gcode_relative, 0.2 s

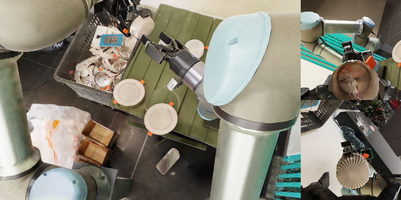R 480 121 231, 62 79 3, -63 47 62, 87. L 507 155 232, -62 -79 -4, -29 27 -92, 76. Camera 77 3 765, 34 15 -93, 18 -98 -9

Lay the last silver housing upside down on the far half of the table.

T1 G91 G1 X11.2 Y14.7 Z1.2 A0.0 B0.0 C0.0 S87.6
T2 G91 G1 X0.1 Y-0.4 Z-0.3 A0.0 B0.0 C0.0 S36.4
